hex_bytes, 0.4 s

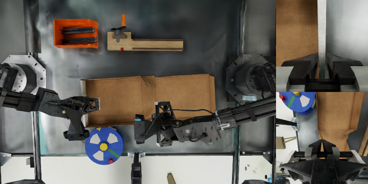R 74 759 -133, -27 96 -2, -5 1 100, 0. L -209 836 -73, 1 100 0, -100 1 -6, 8. Camera 864, 1 100 -3, 100 -1 0

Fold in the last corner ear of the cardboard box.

77770C9BD800800800FFF800800800800800800FFF
